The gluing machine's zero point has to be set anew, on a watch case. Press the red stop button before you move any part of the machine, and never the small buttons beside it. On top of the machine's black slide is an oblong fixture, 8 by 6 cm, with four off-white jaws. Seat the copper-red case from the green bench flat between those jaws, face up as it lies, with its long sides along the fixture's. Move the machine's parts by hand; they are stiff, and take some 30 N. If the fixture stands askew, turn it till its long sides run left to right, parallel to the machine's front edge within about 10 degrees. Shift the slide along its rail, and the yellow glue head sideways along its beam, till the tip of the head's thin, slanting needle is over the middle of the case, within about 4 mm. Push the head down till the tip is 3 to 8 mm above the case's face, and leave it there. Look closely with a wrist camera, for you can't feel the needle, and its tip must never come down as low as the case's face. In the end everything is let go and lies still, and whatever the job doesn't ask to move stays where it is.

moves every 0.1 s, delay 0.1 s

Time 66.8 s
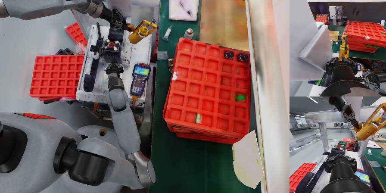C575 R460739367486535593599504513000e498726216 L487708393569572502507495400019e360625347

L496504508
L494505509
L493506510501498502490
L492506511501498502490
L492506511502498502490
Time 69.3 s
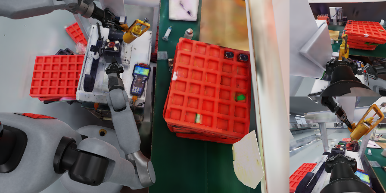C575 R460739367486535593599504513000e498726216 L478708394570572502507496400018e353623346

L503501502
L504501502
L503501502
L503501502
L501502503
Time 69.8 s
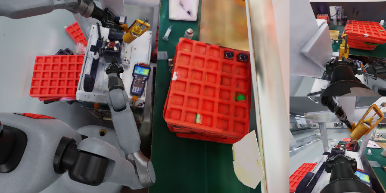C575 R460739367486535593599504513000e498726216 L477708394569572502507495400018e353622346

L499503505501499501490
L497504506
L496504508
L494505509502498501490
L493506510502497502490
L492507511502497502490
L490507512502497502490
L489507513502497502490
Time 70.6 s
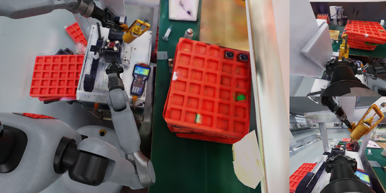C575 R460739367486535593599504513000e498726216 L477708394569572502508495400018e353622346

L488508513502497503490
L486508513502497503490
L485508513502497502490
L482508513501498502490
L480508514501498503490
L478508514501497503490
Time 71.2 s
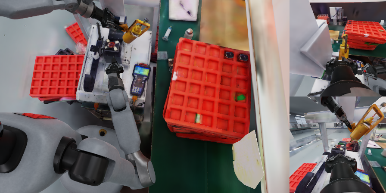C575 R460739367486535593599504513000e498726216 L477708394570572502507496400018e352622346

L500500500500500500490
L500500500
L502501502
L503501502
L502501502
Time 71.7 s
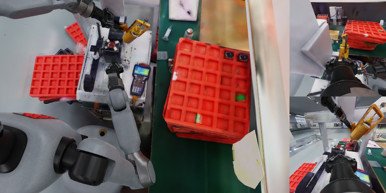C575 R460739367486535593599504513000e498726216 L477708394570572501507495400017e353622346

L502501502
L502501502
L503501502505504500490
L503501502510508500490
L502500502511510500490
L502500501511510500490
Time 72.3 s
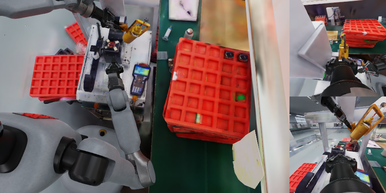C575 R460739367486535593599504513000e498726216 L477708393570571501497505400017e353622346

L500502503507505501490
L497503505503500501490
L495504507e495507502
L493505508502499502490e495508502
L492505509501498502490
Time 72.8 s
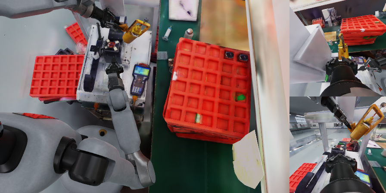C575 R460739367486535593599504513000e498726216 L477708393570571502492510401017e353622345

L490506510501498502490
L489507511501498502490
L488508512501497503490
L486508513501497503490
L485508514501497503490
L483508514501497503490
L482508514501497503490
L480508514502497503490
L477508514502497503490e487504500
L475508514501497503490e485505500
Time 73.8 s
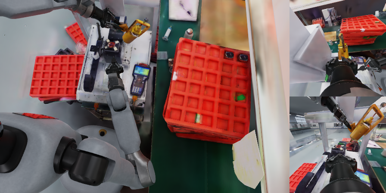C575 R460739367486535593599504513000e498726216 L477708393570572502492510401017e352623346

L475508514500497503490
L475508514501497503490
L474508514501497503490
L474508514501497503490
L474508514501497503490
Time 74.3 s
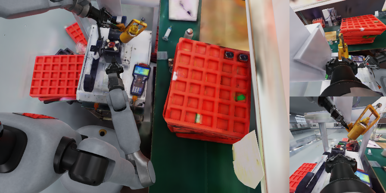C575 R460739367486535593599504513000e498726216 L473708394570571502493510401017e348623346

L473508514501497504490
L473508514501497504490
L473508514501497503490
L473508514501497503490
L473508514501497503490
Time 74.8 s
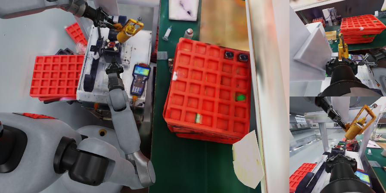C575 R460739367486535593599504513000e498726216 L469708394570571502493510401017e345623345

L474508514502497503490
L474508513502497504490
L474508513501498504490
L474508513501498503490
L500500500500500500490
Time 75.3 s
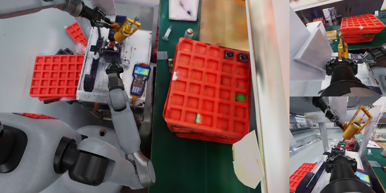C575 R460739367486535593599504513000e498726216 L465708394570571502493510401017e342623344

L500500500
L495501502
L502501501
L502501501
hold
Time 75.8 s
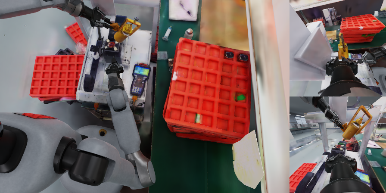C575 R460739367486535593599504513000e498726216 L465708394570571502493510401017e342623344

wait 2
L499502502
L497503504501499501490
L495504505
L493504507
L492505508501498502490
L490506509501498502490
L489507510501498503490
L487508511501497503490
L486508511501497503490
L485508512501497503490
L483508512501497503490
L482508512501497503490
L480508512501497503490
L478508512501497503490
L476508513501497503490
